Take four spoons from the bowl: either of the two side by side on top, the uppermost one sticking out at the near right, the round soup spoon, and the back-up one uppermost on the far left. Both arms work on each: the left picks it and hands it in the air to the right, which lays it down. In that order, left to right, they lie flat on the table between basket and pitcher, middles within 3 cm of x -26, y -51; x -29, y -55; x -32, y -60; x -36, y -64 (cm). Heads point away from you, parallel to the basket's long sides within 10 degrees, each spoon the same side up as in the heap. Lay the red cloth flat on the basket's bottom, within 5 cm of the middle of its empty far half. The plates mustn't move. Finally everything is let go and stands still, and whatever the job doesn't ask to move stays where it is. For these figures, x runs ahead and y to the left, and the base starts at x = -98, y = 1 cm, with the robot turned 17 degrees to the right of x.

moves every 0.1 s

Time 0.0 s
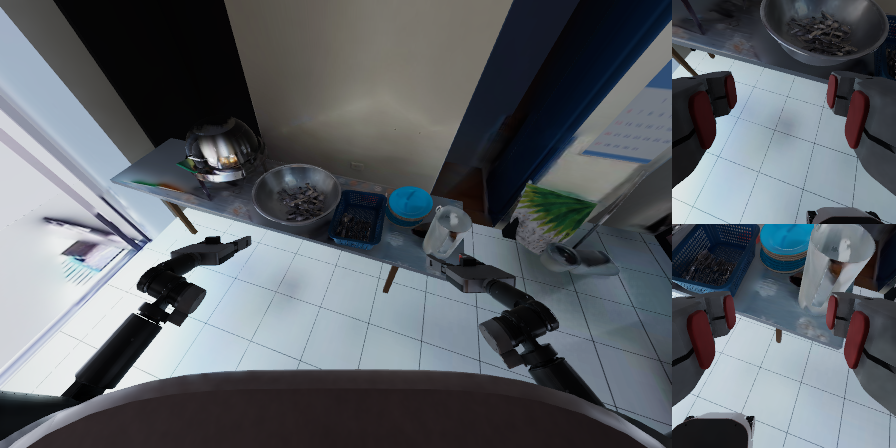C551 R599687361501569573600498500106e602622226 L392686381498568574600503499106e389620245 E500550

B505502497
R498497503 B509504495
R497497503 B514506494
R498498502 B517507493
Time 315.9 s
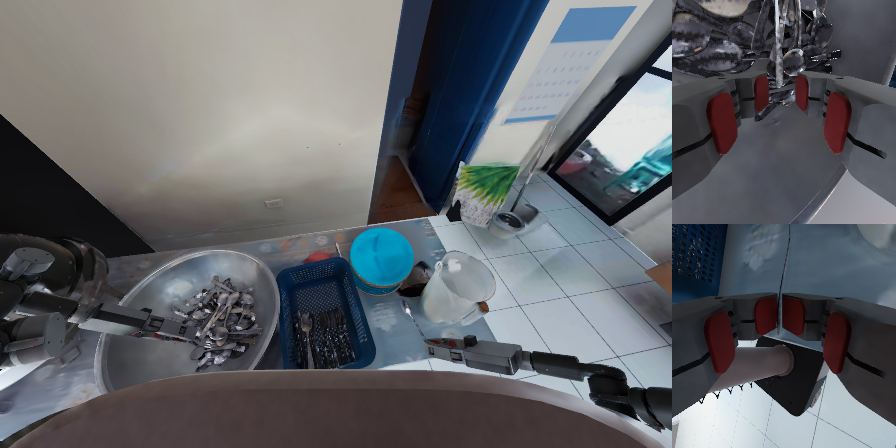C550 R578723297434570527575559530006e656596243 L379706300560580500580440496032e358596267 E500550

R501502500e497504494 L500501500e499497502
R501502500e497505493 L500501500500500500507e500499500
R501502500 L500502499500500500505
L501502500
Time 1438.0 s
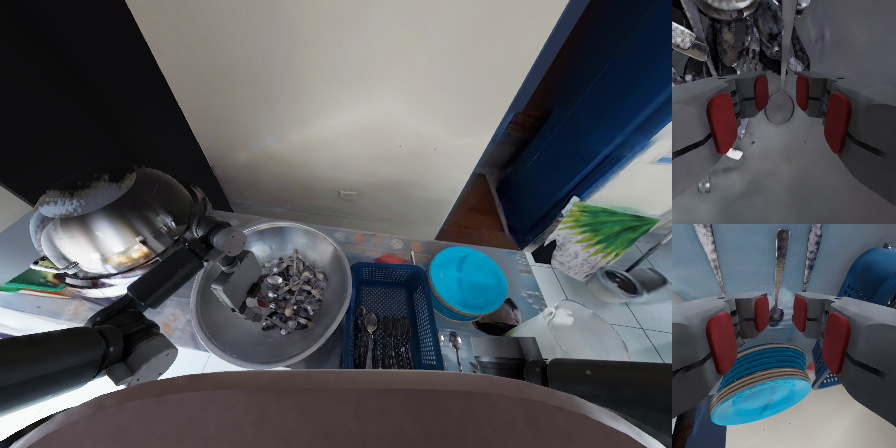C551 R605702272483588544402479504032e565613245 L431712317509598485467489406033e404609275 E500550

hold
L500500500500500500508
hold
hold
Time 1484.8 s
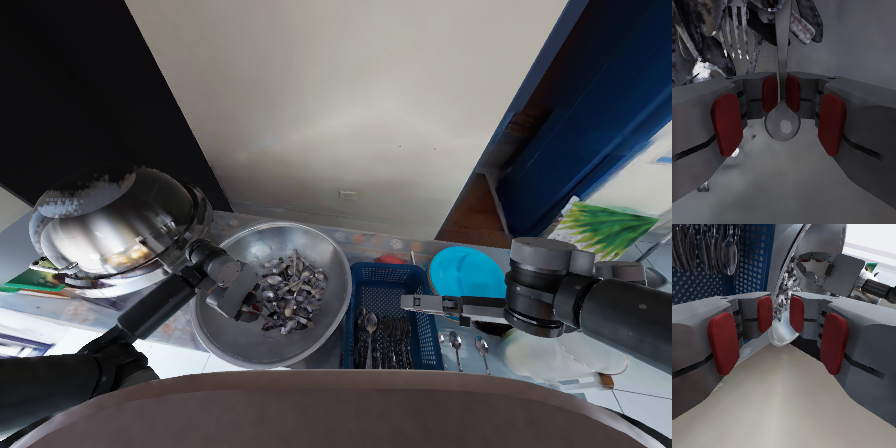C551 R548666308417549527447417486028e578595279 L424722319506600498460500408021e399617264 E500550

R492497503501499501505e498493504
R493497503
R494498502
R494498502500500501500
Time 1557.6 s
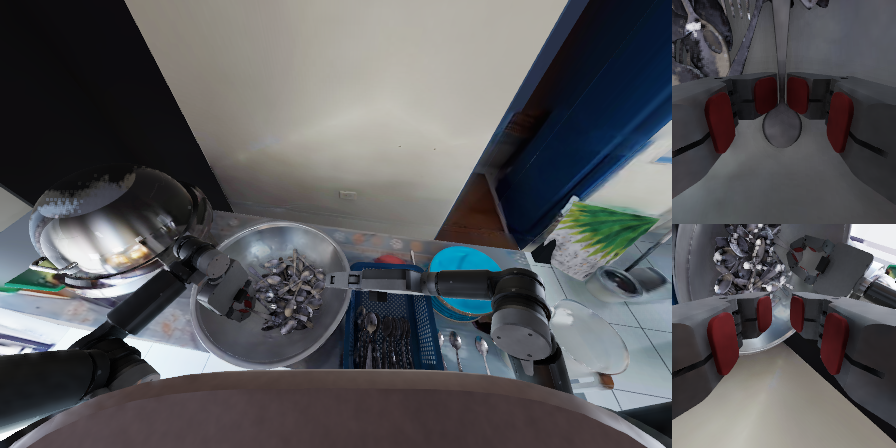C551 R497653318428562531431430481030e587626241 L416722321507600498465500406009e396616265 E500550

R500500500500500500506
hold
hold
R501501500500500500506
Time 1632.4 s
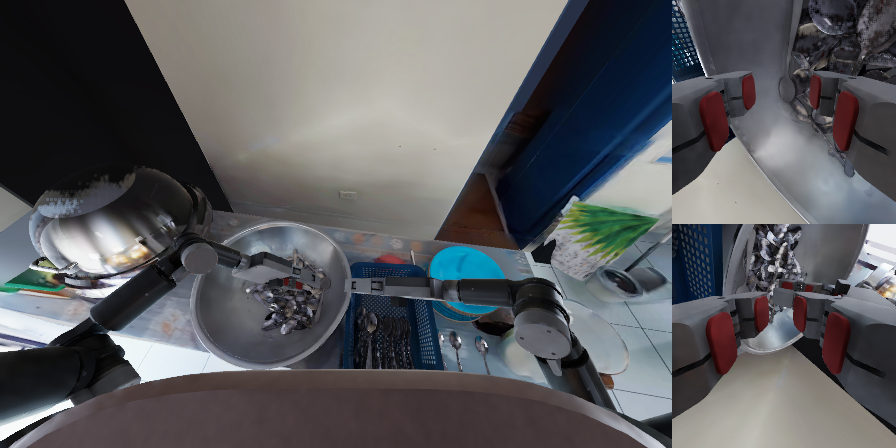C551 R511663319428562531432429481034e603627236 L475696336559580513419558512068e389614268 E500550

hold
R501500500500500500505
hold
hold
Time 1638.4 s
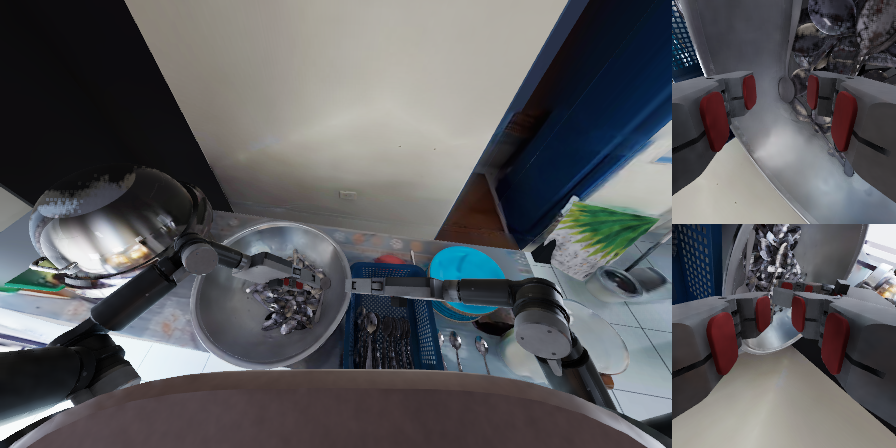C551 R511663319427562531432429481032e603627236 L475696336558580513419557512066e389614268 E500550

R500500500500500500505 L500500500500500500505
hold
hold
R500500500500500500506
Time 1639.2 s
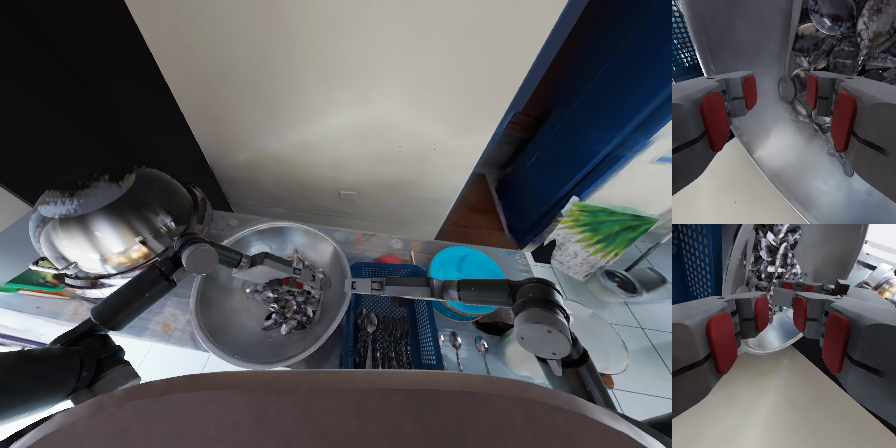C551 R511663319427562531432429481030e603627236 L475696336558580513419557512065e389614268 E500550

L500500500500500500507
R500500500500500500505 L504501499501501505490
L507502498502501509492
L507500499502501506510
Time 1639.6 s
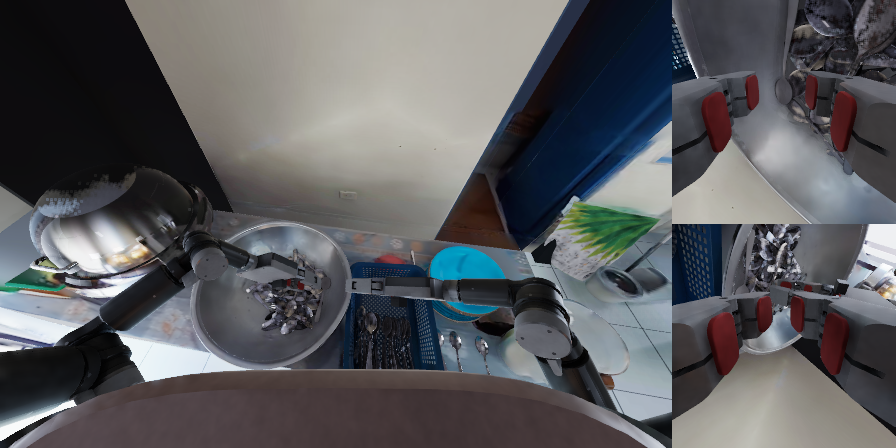C551 R511663319427562531432429481030e603627236 L476697335552584514415551513057e393614269 E500550

L506501499501501505500
L506502499501501507500
L506502499501501507506
L506501499501501507500
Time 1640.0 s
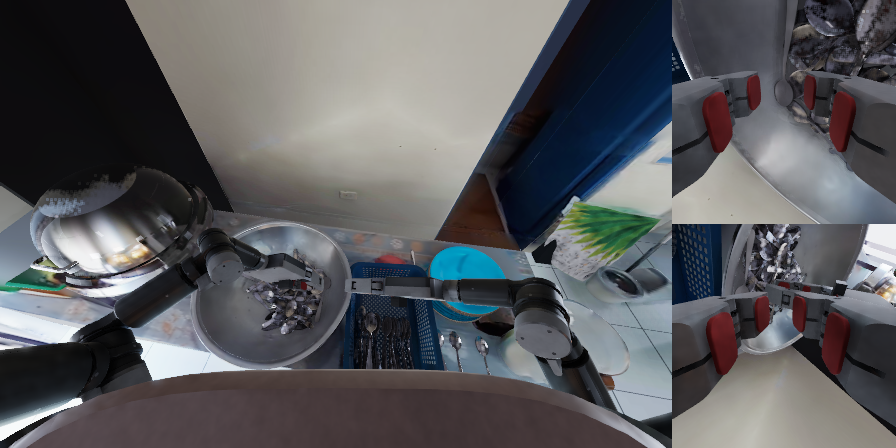C551 R511663319427562531432429481033e603627236 L478698335544589514410542515054e398613271 E500550

L506501499501501507500
L506501500501501505505
L504501500501501505500
R500500500500500500506 L503501499501501505500
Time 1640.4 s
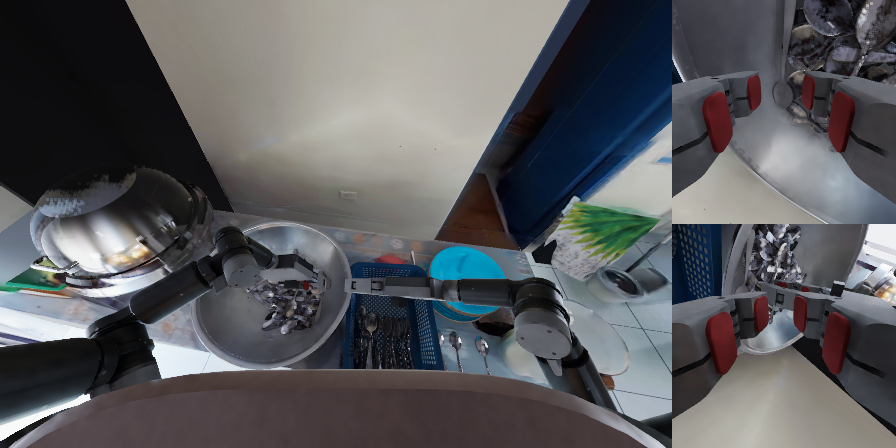C551 R511663319427562531432429481032e603627236 L480698334536592515407534516056e404611273 E500550

L504501499501501504507
L504501499501500504500
R500500500500500500506 L503501500501500504500e517501497
L503500499501501503506e517501496
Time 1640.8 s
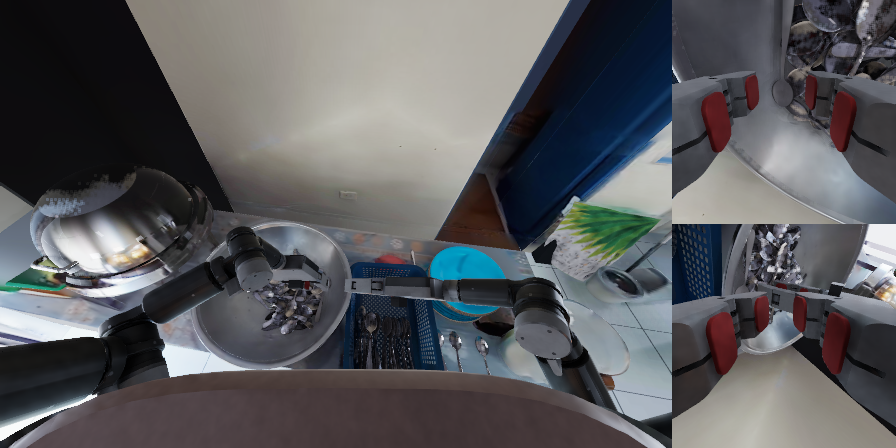C551 R511663319427562531432429481033e603627236 L481698335531594517406528517059e409611274 E500550

L504501498500501502500
R500500500500500500506 L503501499
L502501500500500503506
L502501500501500504500
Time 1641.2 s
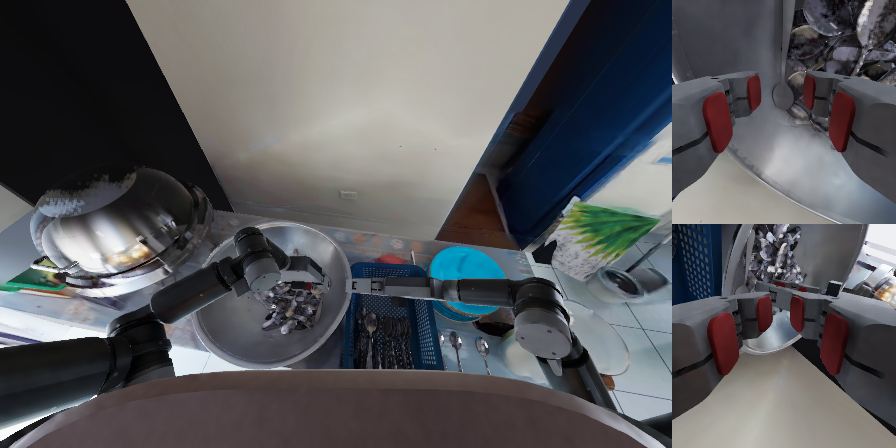C551 R511663319427562531432429481030e603627236 L482699334527595516405524518054e413610274 E500550

R500500500500500500506 L503500499501500503500e512499498
L502501499500500503506
L503501499500501503500
R500501500500500500505 L502501500501501503500
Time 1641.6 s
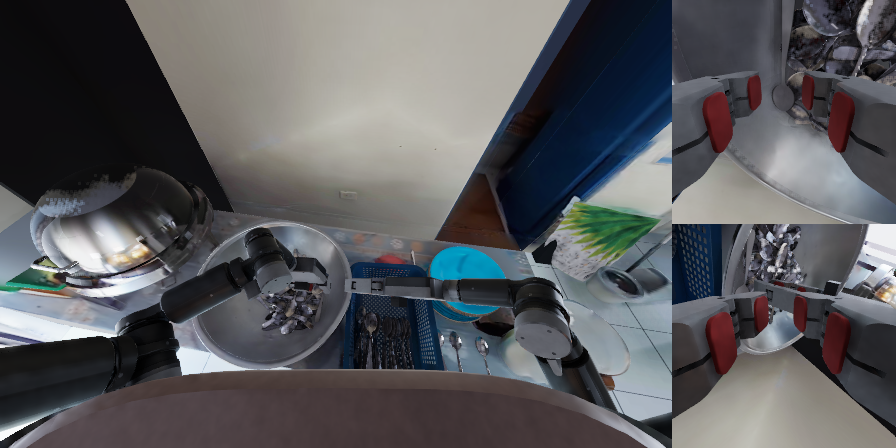C551 R511663319427562531432429481034e603627236 L483699334523596517404520519052e417609274 E500550

L503500500501500503506
L502500499
hold
L500501500500500500507
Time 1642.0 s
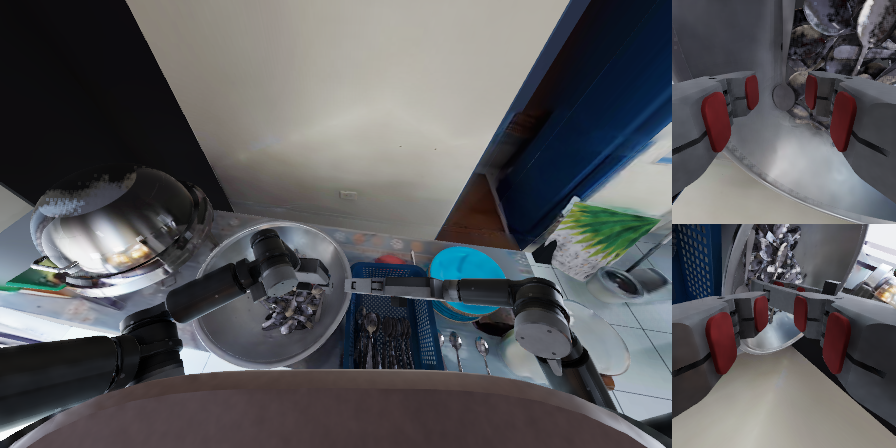C551 R511662319427562531432429481035e603627236 L484699334521596518403517519059e419608274 E500550

hold
hold
R500500500500500500505 L500500500500500500508
hold
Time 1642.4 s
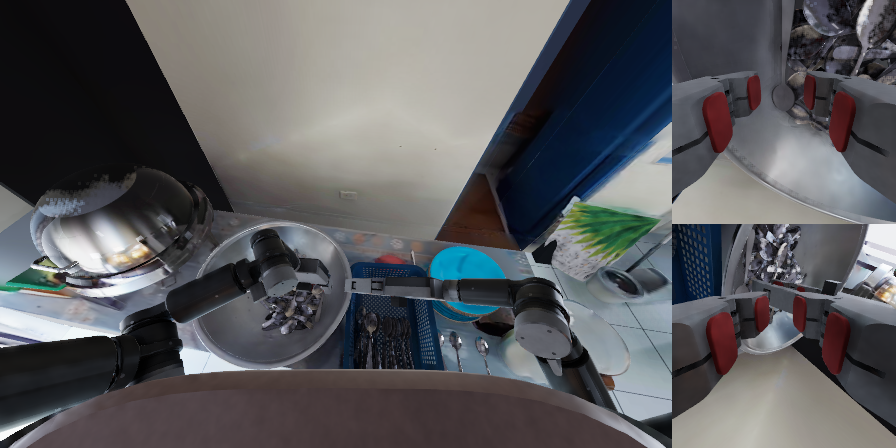C551 R511662319427562531432429481030e603627236 L484699334521596517403517519054e419608274 E500550

hold
R500500500500500500507 L500500500500500500506
hold
hold
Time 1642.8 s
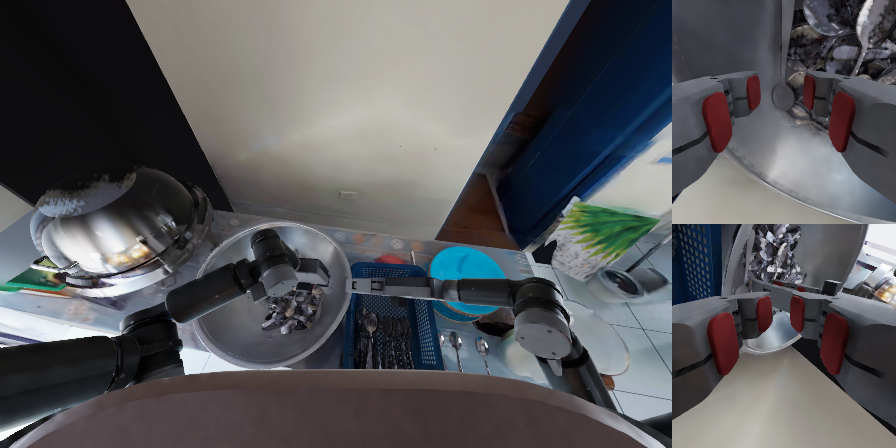C551 R511662319427562531432429481031e603627236 L484699334521596517403517519056e419608274 E500550

R500500500500500500506 L500500500500500500506
hold
hold
L500500500500500500505
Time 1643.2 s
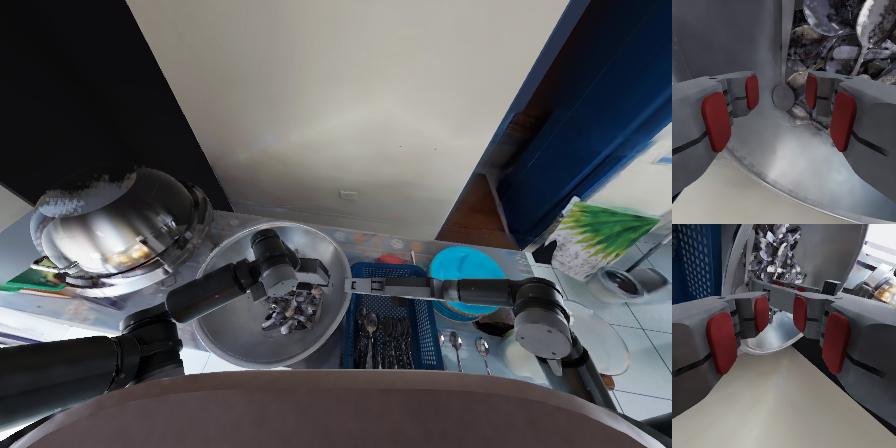C551 R511662319427562531432429481034e603627236 L484699334521596517403517519056e419608274 E500550

hold
hold
hold
hold
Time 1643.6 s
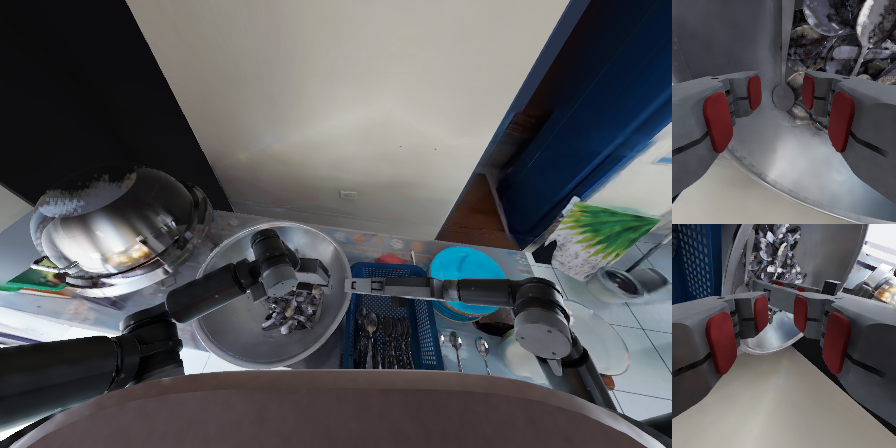C551 R511662319427562531432429481033e603627236 L484699334521596517403517519055e419608274 E500550

hold
hold
R500500500500500500506
L500501500500500500505
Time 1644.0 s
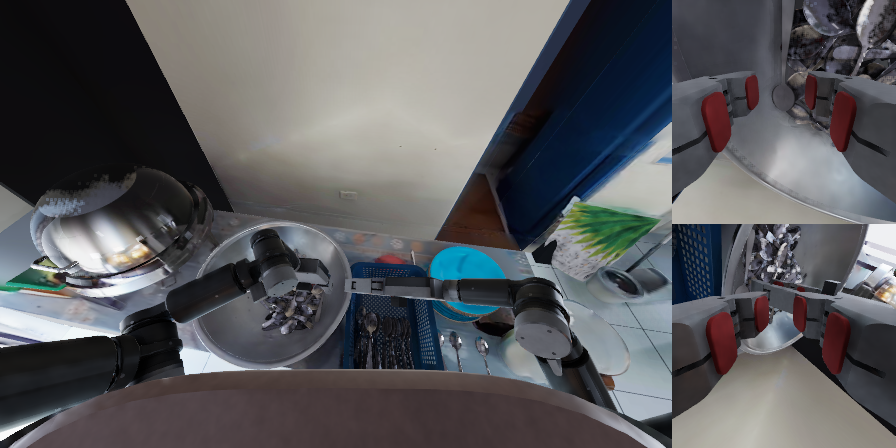C551 R511662319427562531432429481030e603627236 L484699334521596517403517519058e419608274 E500550

hold
R500500500500500500505
L500500500500500500506
hold
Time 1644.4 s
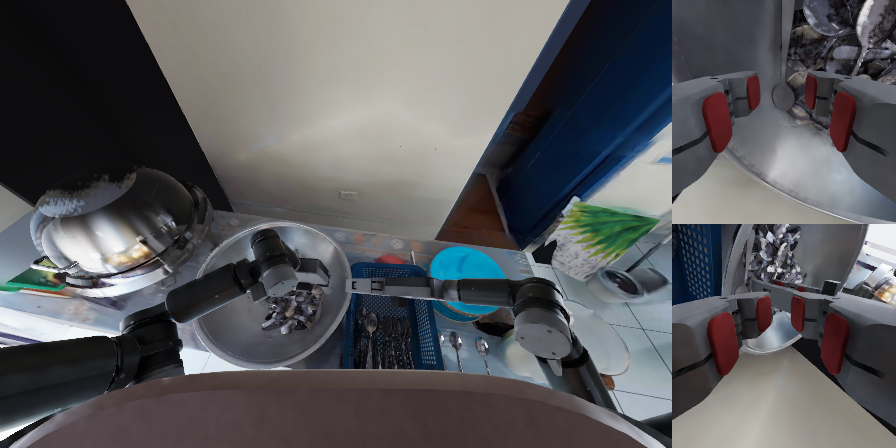C551 R511662319427562531432429481028e603627236 L484699334521596517403517519057e419608274 E500550

hold
L500500500500500500508
hold
hold
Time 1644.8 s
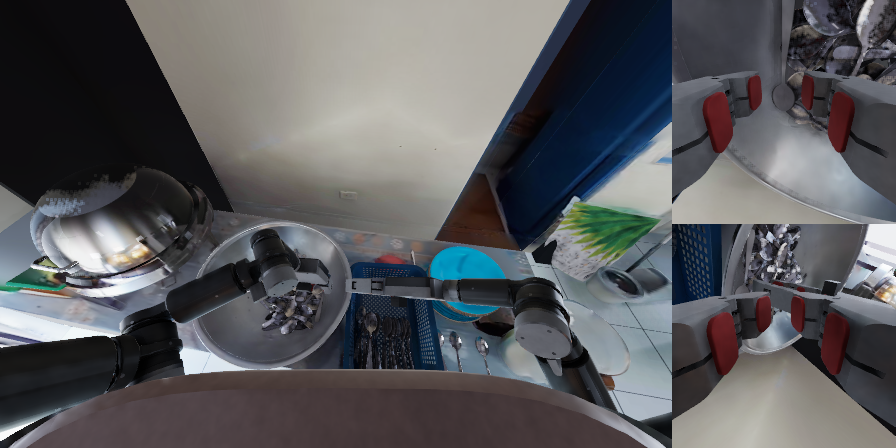C551 R511662319427562531432429481031e603627236 L484699334521596517403517519055e419608274 E500550

R500500500500500500505 L500500500500500500507
hold
hold
R500500500500500500508 L500500500500500500507
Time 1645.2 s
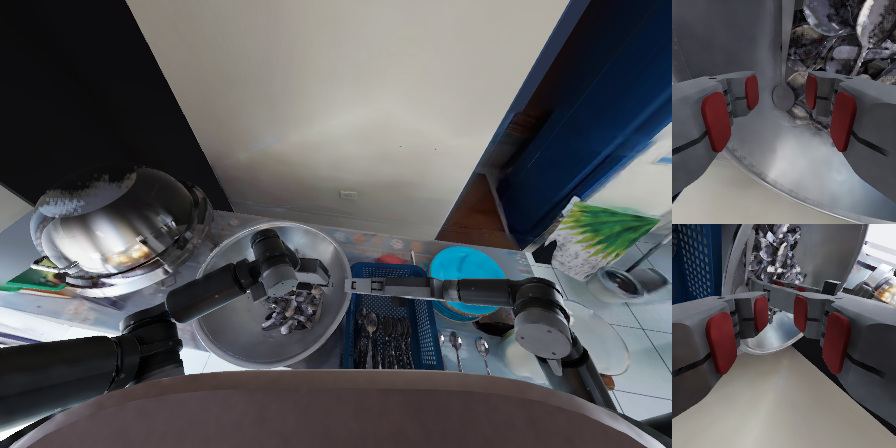C551 R511663319427562531432429481034e603627236 L484699334521596517403517519059e419608274 E500550

hold
hold
R500500500500500500507 L500500500500500500508
hold
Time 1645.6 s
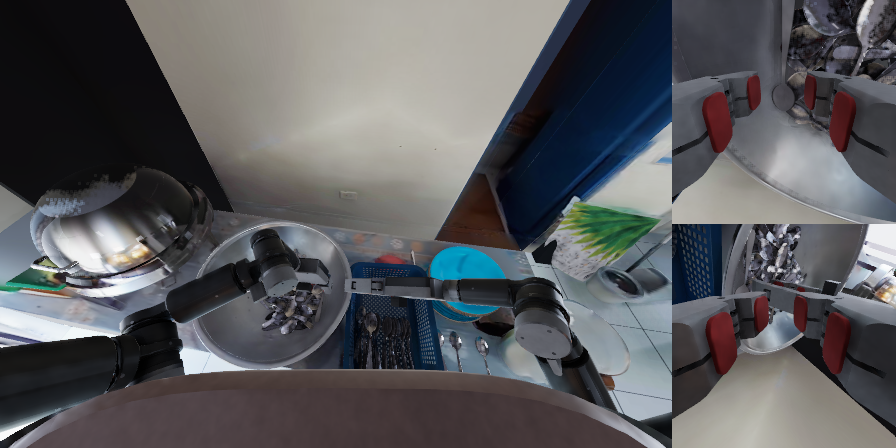C551 R511663319427562531432429481034e603627236 L484699334521596517403517519056e419608274 E500550

hold
R500500500500500500505 L500501500500500500508
hold
hold
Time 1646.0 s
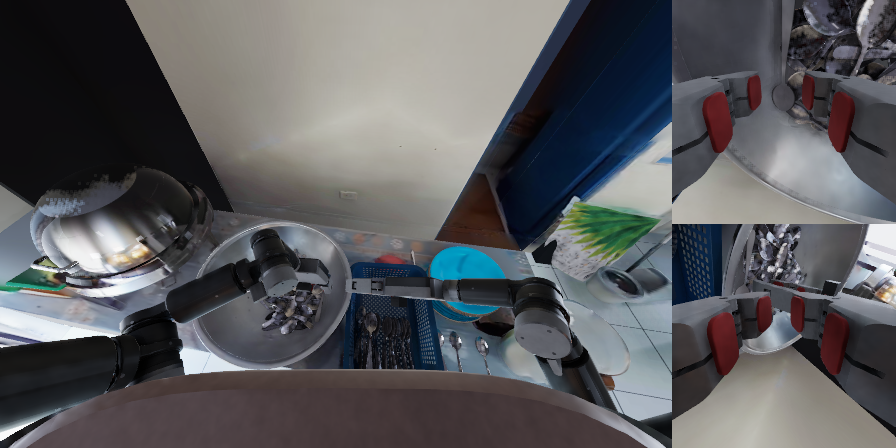C551 R511663319428562531432429481030e603627236 L484699334521596518403517519056e419608274 E500550

L500500500500500500507
hold
hold
L500500500500500500507
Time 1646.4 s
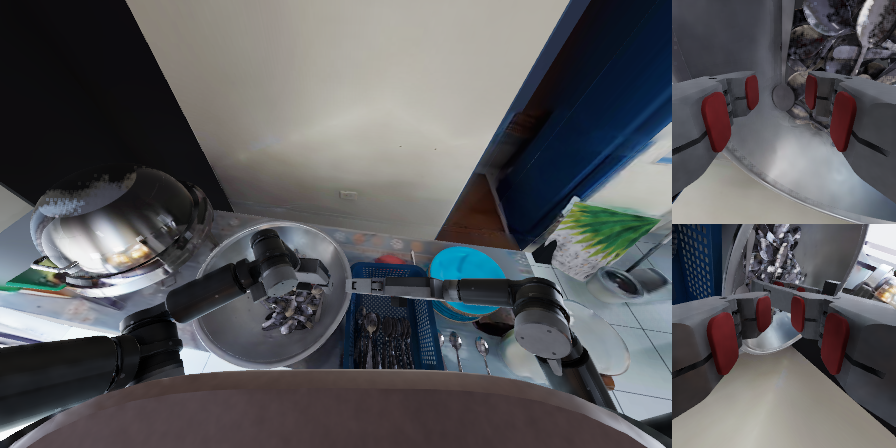C551 R511663319428562531432429481031e603627236 L484699334521596518403517519058e419608274 E500550

R500501500500500500505
hold
L500500500500500500508
R500500500500500500506
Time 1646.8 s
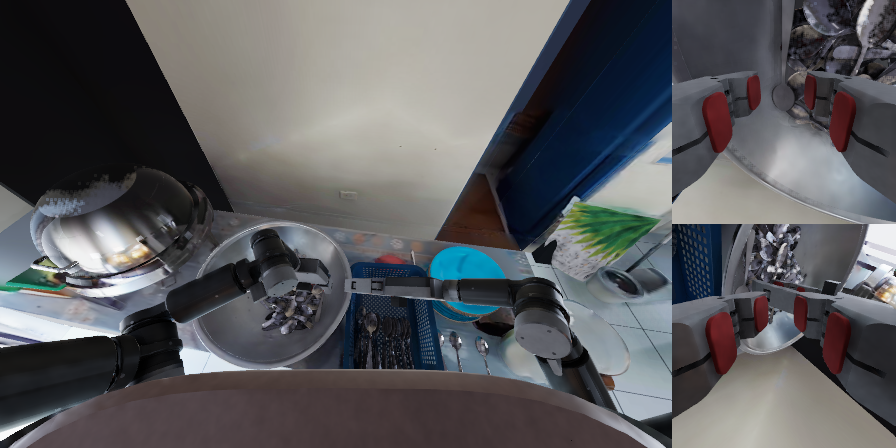C551 R511662319427562531432429481035e603627236 L484699334521596518403517519056e419608274 E500550

hold
L500500500500500500507
R500500500500500500505
hold
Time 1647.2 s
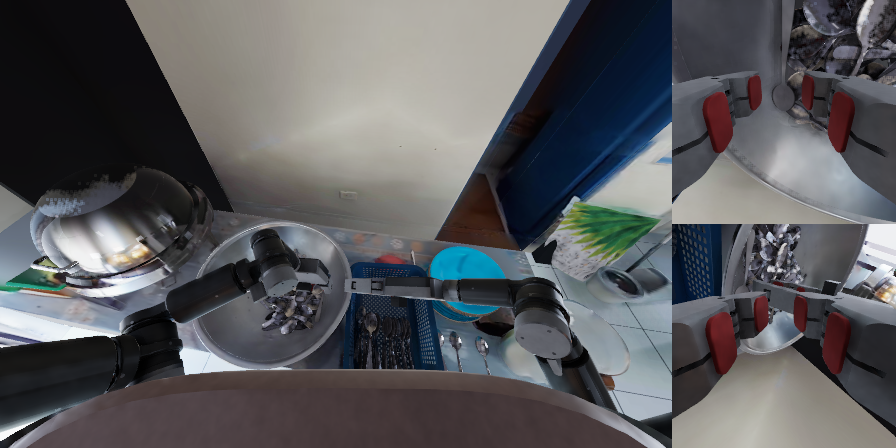C551 R511662319427562531432429481031e603627236 L484699334521596518403517519055e419608274 E500550

L500500500500500500508
hold
hold
L500501500500500500507
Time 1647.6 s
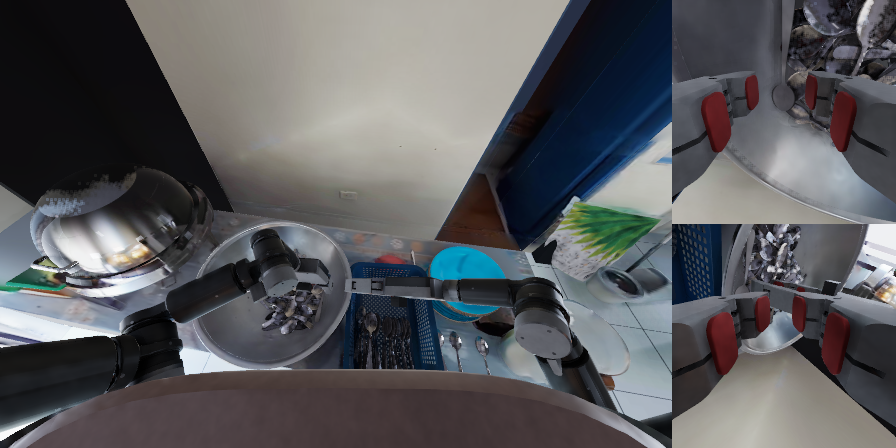C551 R511662319427562531432429481030e603627236 L484699334521596518403517519057e419608274 E500550

hold
R500500500500500500506
L500500500500500500507
hold
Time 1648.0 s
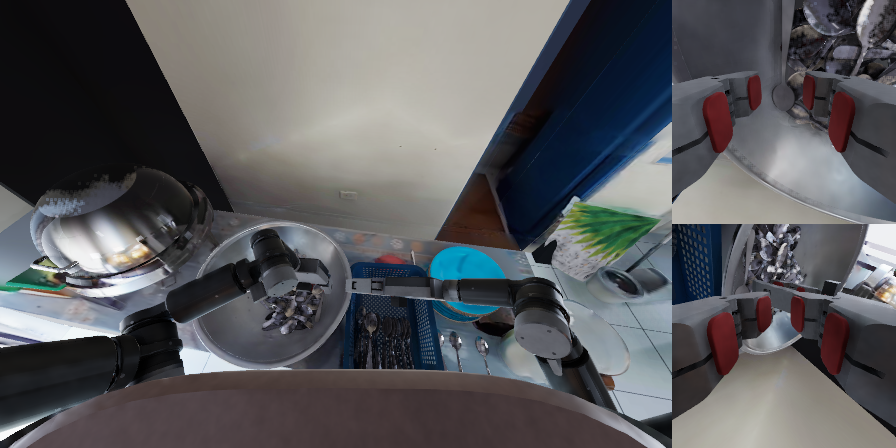C551 R511662319427562531432429481031e603627236 L484699334521596518403517519054e419608274 E500550

R500500500500500500507
L500500500500500500505
hold
R500500500500500500507
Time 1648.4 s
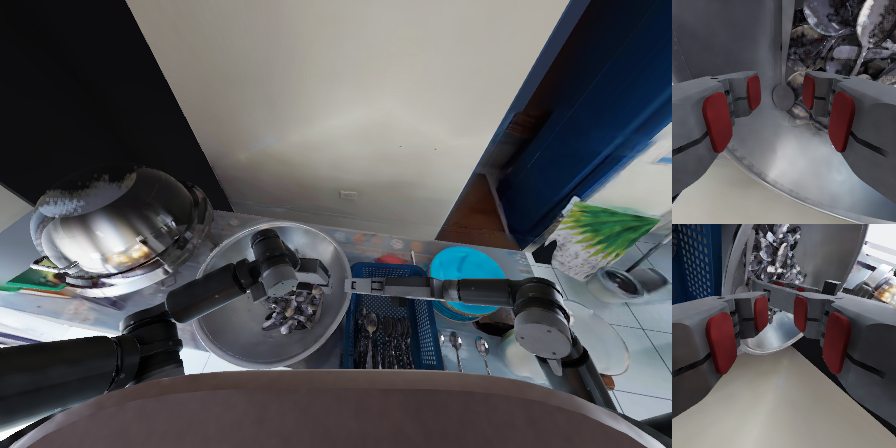C551 R511662319427562531432429481034e603627236 L484699334521596518403517519056e419608274 E500550

L500500500500500500506
hold
R500500500500500500506
hold
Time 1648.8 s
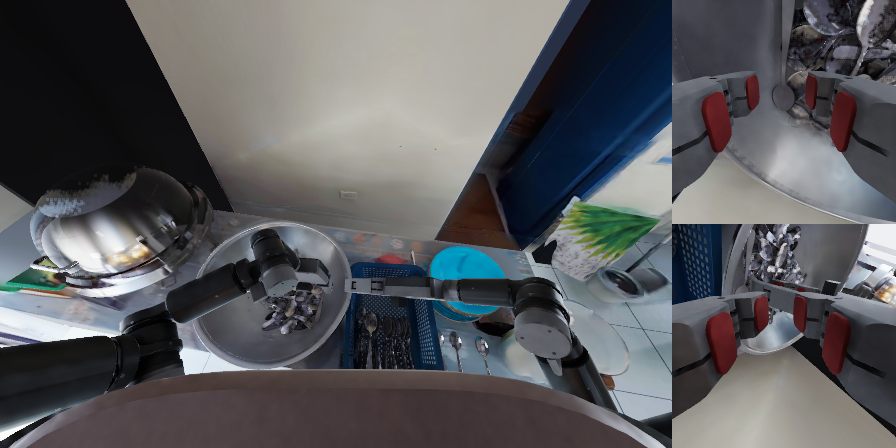C551 R511662319427562531432429481031e603627236 L484699334521596518403517519056e419608274 E500550

hold
hold
hold
hold
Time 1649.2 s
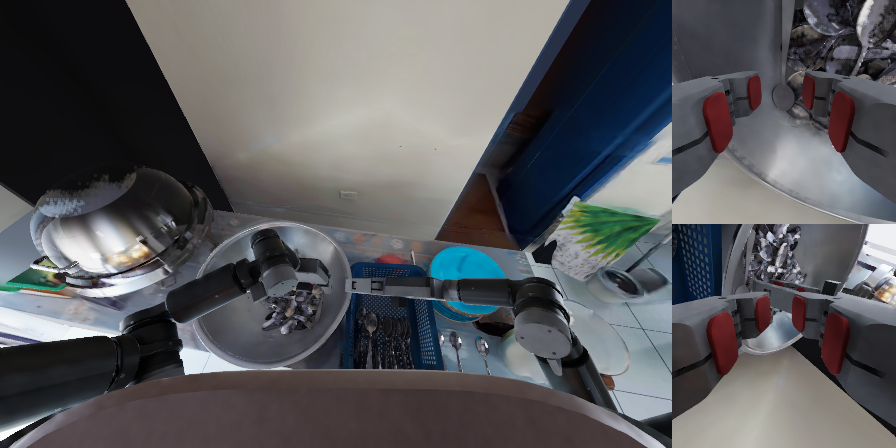C551 R511662319427562531432429481030e603627236 L484699334521596518403517519055e419608274 E500550

hold
R500501500500500500505
hold
hold
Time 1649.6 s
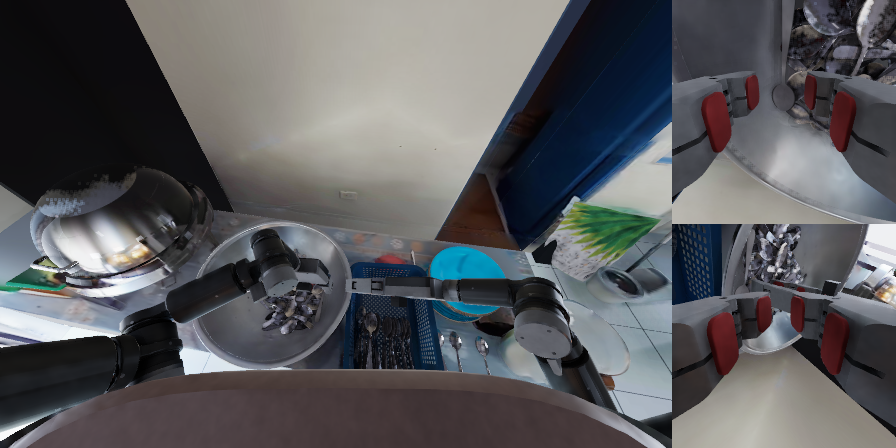C551 R511663319427562531432429481031e603627236 L484699334521596518403517519058e419608274 E500550

R500500500500500500507
hold
L500500500500500500505
R500500500500500500505
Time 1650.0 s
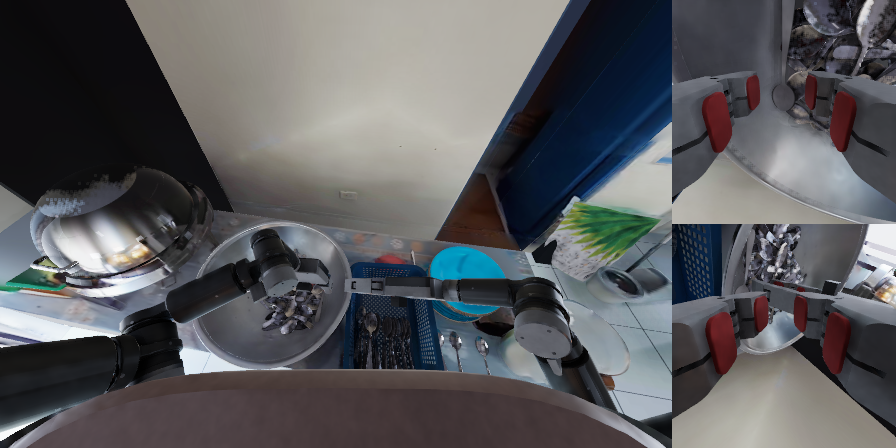C551 R511663319427562531432429481035e603627236 L484699334521596518403517519058e419608274 E500550

hold
L500501500500500500506
hold
hold
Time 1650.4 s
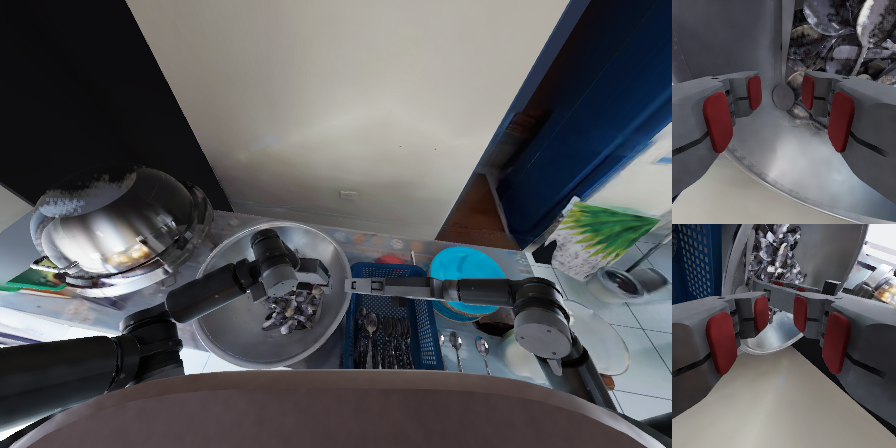C551 R511663319427562531432429481030e603627236 L484699334521596518403517519055e419608274 E500550

L500500500500500500506
hold
hold
L500500500500500500506
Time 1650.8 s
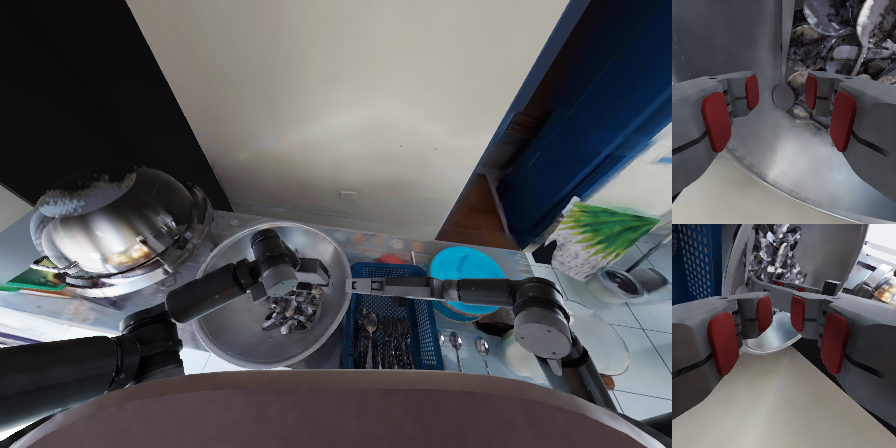C551 R511662319427562531432429481030e603627236 L484699334521596518403517519058e419608274 E500550

hold
hold
L500500500500500500508
hold
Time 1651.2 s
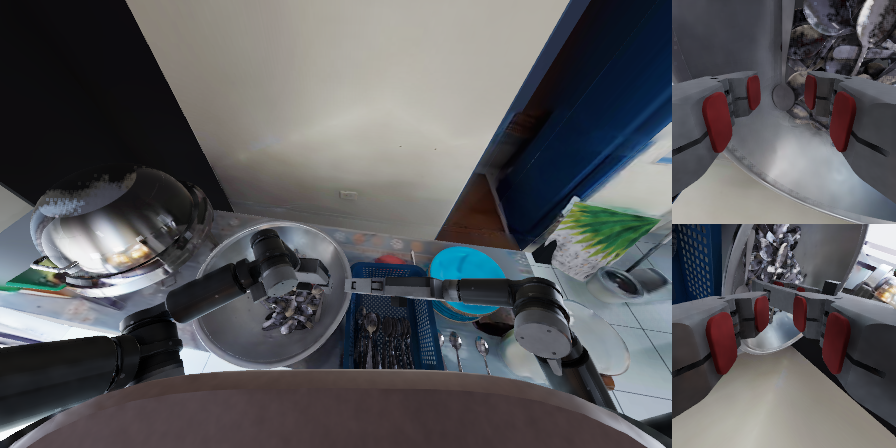C551 R511662319427562531432429481034e603627236 L484699334521596518403517519054e419608274 E500550

hold
L500500500500500500508
hold
R500500500500500500505 L501504499501500500470
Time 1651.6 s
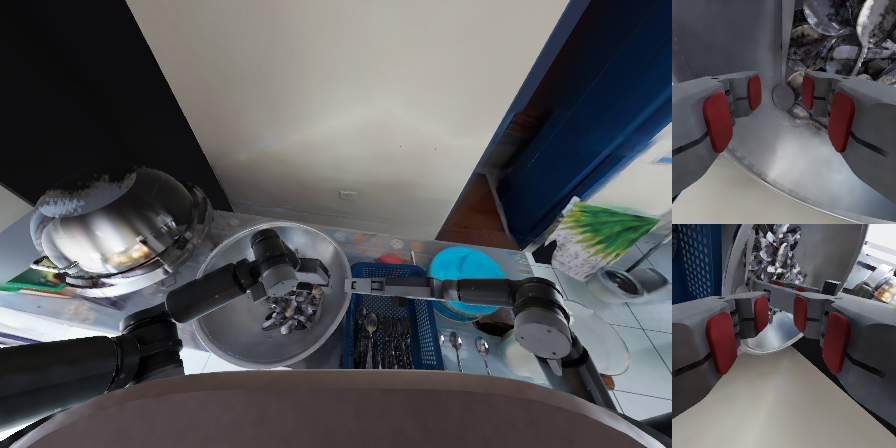C551 R511662319427562531432429481034e603627236 L484699334521596518403517519052e419608274 E500550

L501509498503500500476
L500509496503500499507
R500500500500500500506 L500508496503500499500
L500508497503500500500e502512483
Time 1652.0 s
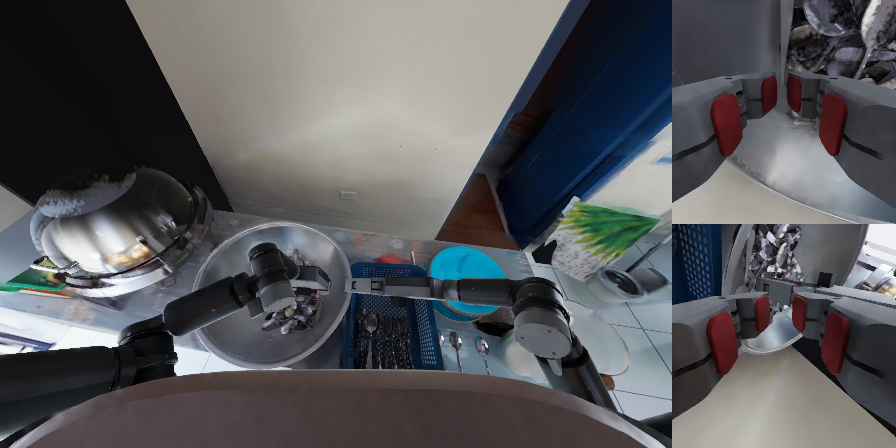C551 R511662319427562531432429481029e603627236 L484703333521595523403517519022e418612270 E500550

L500508497503500500505e505511482
R500501500500500500507 L501507497
L501506497502500499500
L501505498
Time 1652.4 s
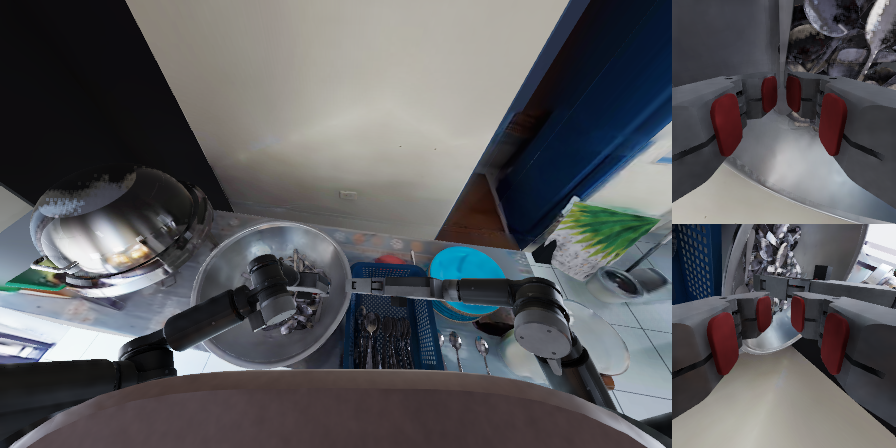C551 R511663319427562531432429481031e603627236 L484705332522594526403517520024e418616264 E500550

L500505497502500500506
L500504498e504507487
L500505498501500500500e506506487
L501505497501499499500
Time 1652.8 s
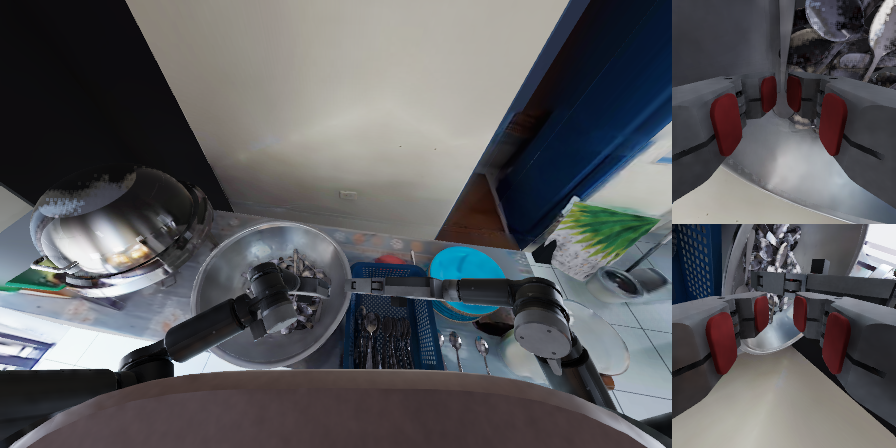C551 R511663319427562531432429481034e603627236 L484707332522593528403517520024e419618260 E500550

L500503499501500500506
L500502499
L500502499501500500500
L500503499e502504491
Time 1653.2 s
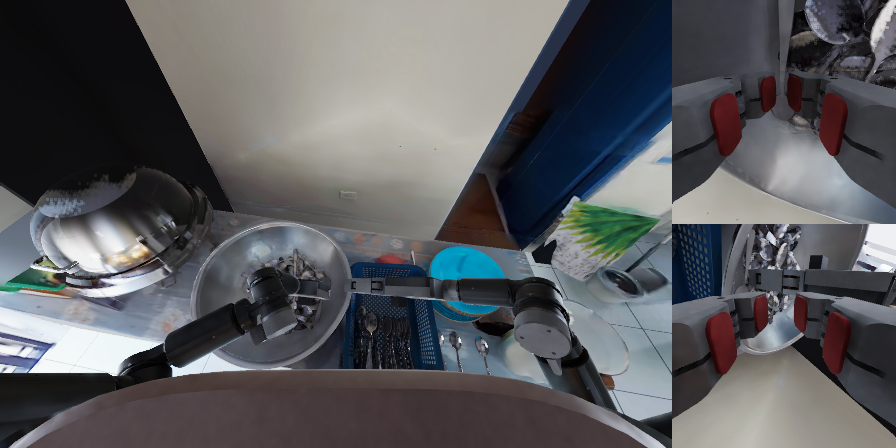C551 R511663319427562531432429481032e603627236 L484708331522593530403516520025e419619259 E500550

L500503499501500500505e503504491
L501502499
L500503498501500499500
L500503499
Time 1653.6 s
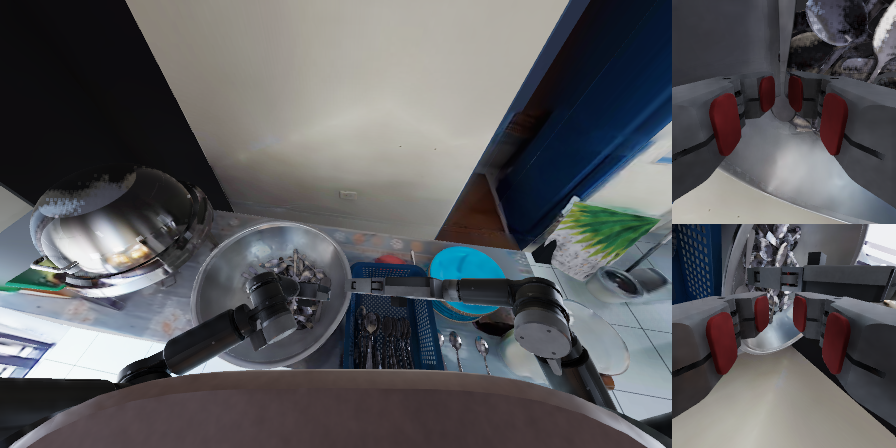C551 R511663319427562531432429481030e603627236 L484709331523592531404517520025e419620256 E500550

L500503499501499500505
R500500500500500500506 L500502499
L500503498
L501503499501500500507
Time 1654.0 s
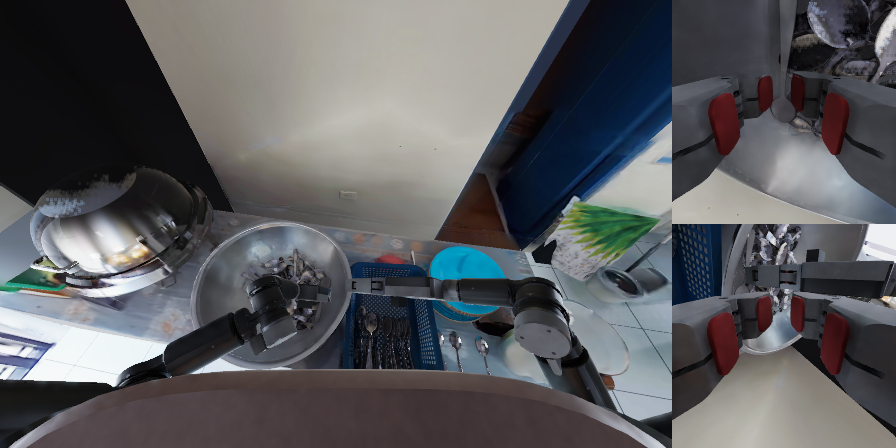C551 R511663319427562531432429481031e603627236 L485710331523592533403517520028e419620255 E500550

Le503502493
Le503502494
hold
L500500500500501500506
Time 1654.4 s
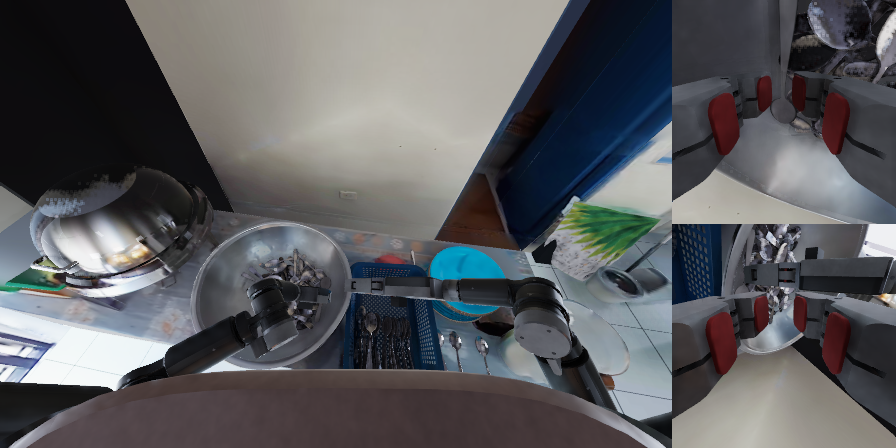C551 R511663319427562531432429481034e603627236 L485710331523592533403517520028e420621253 E500550

hold
hold
L500500500500500500505
hold
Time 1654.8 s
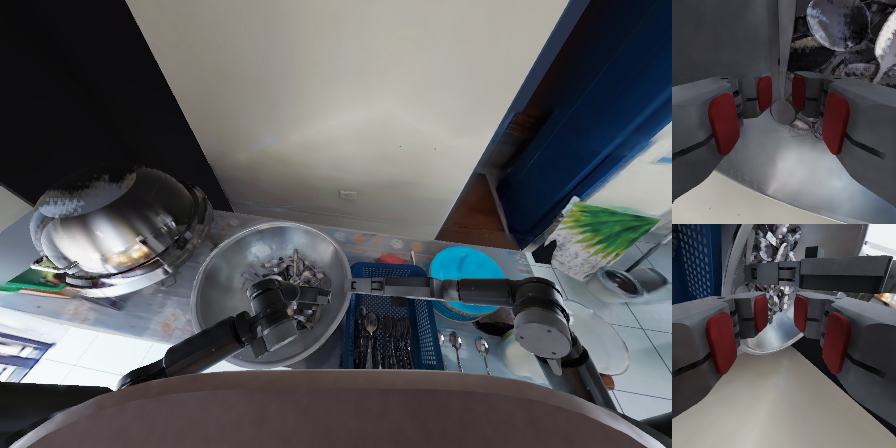C551 R511663319427562531432429481035e603627236 L485710330523592533404517520029e419621253 E500550

hold
hold
R500500500500500500506 L500500500500500500507
hold
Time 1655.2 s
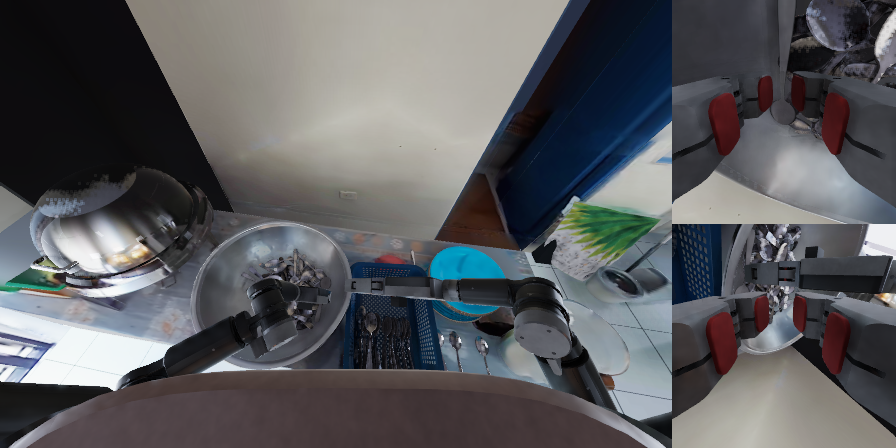C551 R511663319427562531432429481033e603627236 L485710330523592533404517520027e419621253 E500550

hold
R500500500500500500506
hold
hold
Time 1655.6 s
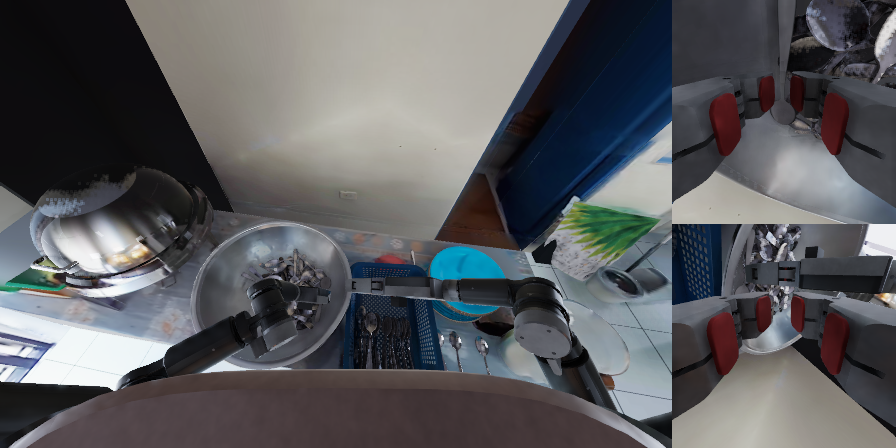C551 R511663319427562531432429481028e603627236 L485710330523592533404517520024e419621253 E500550

hold
L500500500500500500506
hold
hold
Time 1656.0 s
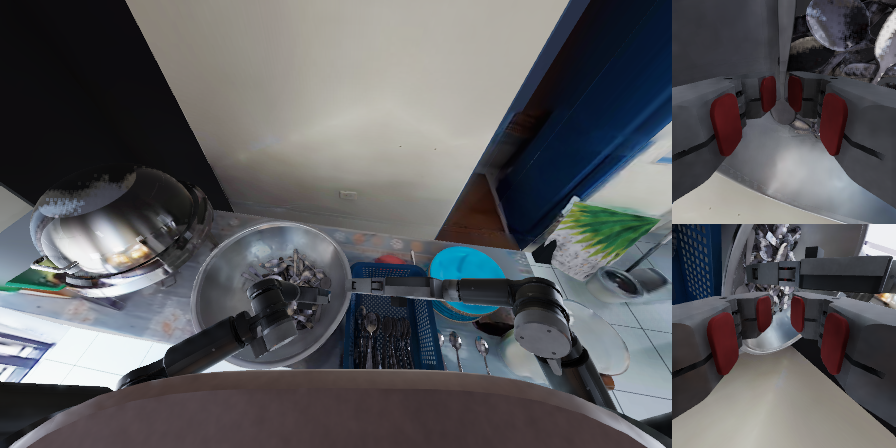C551 R511663319427562531432429481031e603627236 L485710330523592533404517520022e419621253 E500550

R500500500500500500507
L500500500500500500506
hold
R501500500500500500507
